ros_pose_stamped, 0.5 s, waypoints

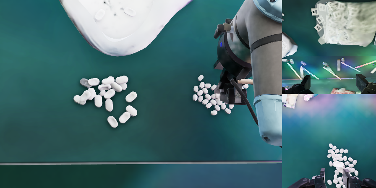R 337 -162 35, -1 0 -100, -100 2 1, 38. L 371 362 418, 47 0 -88, -1 100 0, 87. Camera 96 41 790, 27 -8 -96, 0 -100 9
right_pose: {position: {x: 0.3367, y: -0.1616, z: 0.0345}, orientation: {x: 0.699, y: -0.715, z: -0.002, w: 0.002}}
right_gripper: {position: 0.0384}
left_pose: {position: {x: 0.3713, y: 0.3618, z: 0.4183}, orientation: {x: -0.004, y: 0.971, z: -0.001, w: 0.241}}
left_gripper: {position: 0.0872}

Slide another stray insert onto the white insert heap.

right_pose: {position: {x: 0.3259, y: -0.1807, z: 0.0311}, orientation: {x: 0.699, y: -0.715, z: -0.002, w: 0.003}}
right_gripper: {position: 0.0379}
left_gripper: {position: 0.0873}
